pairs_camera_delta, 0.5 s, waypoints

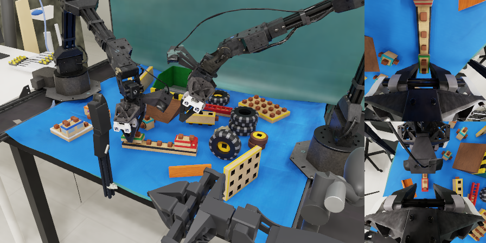R 5 -25 855, -49 70 52, 19 -50 84, 48. L -146 42 928, 0 86 52, -20 51 -84, 31. Camera 546, 0 -86 -51

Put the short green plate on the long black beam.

R: position x=+0 y=+0 z=+0 rotation rx=+0.2 ry=-0.4 rz=+0.2 grip=+1 | L: position x=+0 y=+10 z=+6 rotation rx=-0.4 ry=-0.2 rz=+0.1 grip=-31
